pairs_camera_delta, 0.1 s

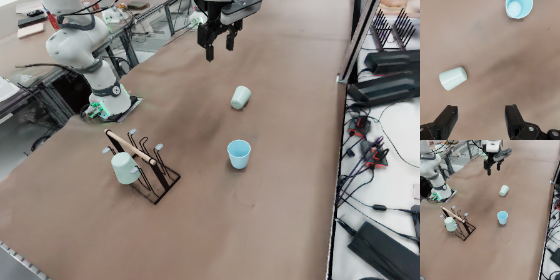R 32 -275 687, 2 55 83, -79 52 -33, 63. Camera 648, -12 -66 -74

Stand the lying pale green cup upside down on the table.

position x=+8 y=+21 z=+29 rotation rx=+6.6 ry=+7.3 rz=+11.9
